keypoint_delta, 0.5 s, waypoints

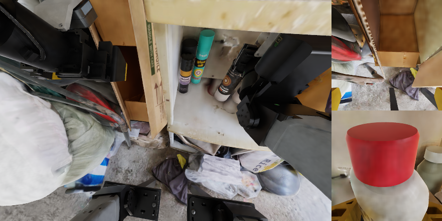R 255 191 291, 46 8 88, 89 -1 -46, 44. L -158 152 182, 6 89 46, 99 -1 -11, 93. Camera 454, -5 87 49, 100 6 0

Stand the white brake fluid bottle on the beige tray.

R499516511517531490502528491 L500500500
